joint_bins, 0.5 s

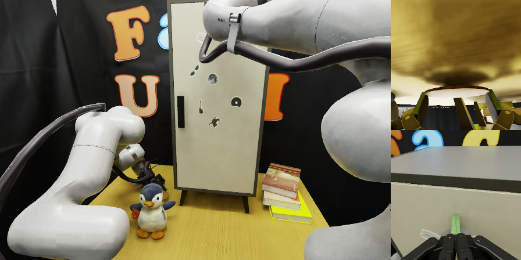R joints -16 -25 40 -91 -6 150 24, 497 29 878, 95 26 -17, 26 -97 0, 0. L joints 8 46 7 -94 -43 106 -32, 587 320 21, -21 -66 -72, 96 -29 -1, 87. Camera -321 -27 704, 94 16 -30, 17 -99 0

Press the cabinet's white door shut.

127 129 129 129 128 128 128 0 126 128 126 128 130 129 127 210
